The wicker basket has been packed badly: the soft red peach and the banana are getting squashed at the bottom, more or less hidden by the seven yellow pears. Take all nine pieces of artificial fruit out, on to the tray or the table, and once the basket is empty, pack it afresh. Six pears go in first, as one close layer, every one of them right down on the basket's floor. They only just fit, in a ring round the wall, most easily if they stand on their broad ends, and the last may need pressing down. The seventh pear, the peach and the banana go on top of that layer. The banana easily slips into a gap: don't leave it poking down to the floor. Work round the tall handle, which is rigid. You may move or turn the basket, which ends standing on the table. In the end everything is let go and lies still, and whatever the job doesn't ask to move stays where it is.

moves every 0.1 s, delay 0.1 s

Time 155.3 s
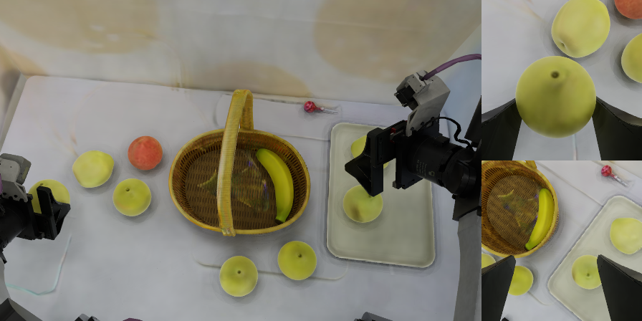C566 R551661325449558563585520550086 L411704318526557578596489476068

L504515496504505499490
L505516495504504498490
L506516495503503498490
L508512495503503498490
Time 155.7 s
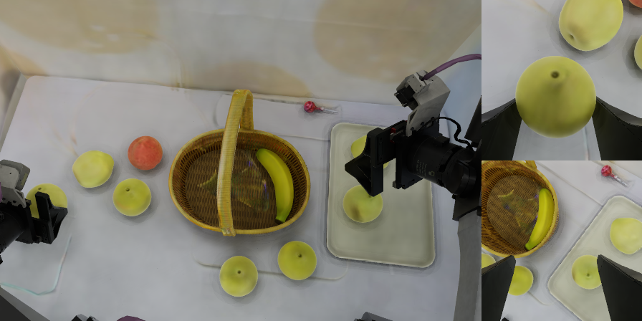C566 R551661325449558563585520550086 L409707318526556579596492474068

L510511495503503497490
L509511495503503497490
L510513495502502497490
L510513495502502497490
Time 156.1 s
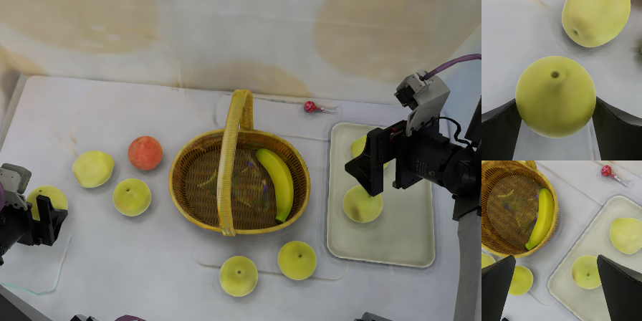C566 R551661325449558563585520550086 L408710318526556579596493474068

L511510495502502496490
L512508495501502496490
L511505495502502496490
L511504495502502496490
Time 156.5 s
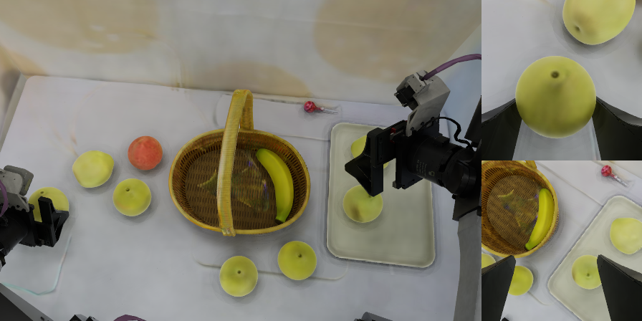C566 R551661325449558563585520550086 L409711318526556579596492474068

L511504495502502496490
L511504495502502497490
L511504495502502497490
L511504495502502497490
L511504495502502497490
L510504495502502497490
L508502497502502497490
L504499499
L504499499
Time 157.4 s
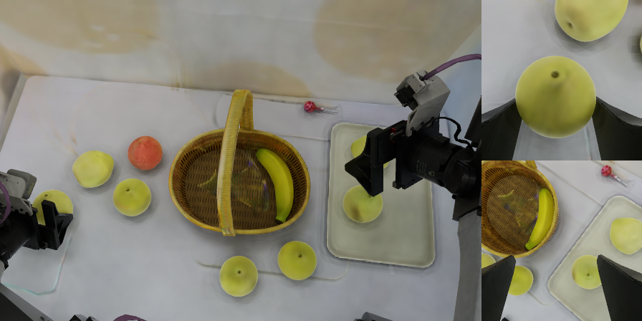C566 R551661325449558563585520550086 L410712317528554579596491473068

L503500499
L503500499
L503500499
L503500499
L503500499
L503500499
L503501499
